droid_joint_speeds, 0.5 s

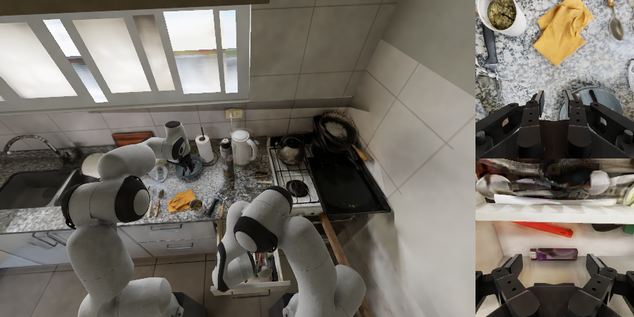R joints 40 41 19 -148 29 176 -23, 136 -11 78, -31 -2 -95, 7 -100 0, 85. L joints 10 22 -15 -105 7 126 147, 637 266 389, 0 0 -100, 34 94 0, 29. Camera -67 -49 1268, 67 3 -75, 1 -100 -3

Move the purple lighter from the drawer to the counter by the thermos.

[-0.02, 0.12, 0.02, 0.03, -0.01, 0.08, -0.01, 0.00, 0.00, 0.00, 0.00, 0.00, 0.00, 0.00, 0.00, 0.65]
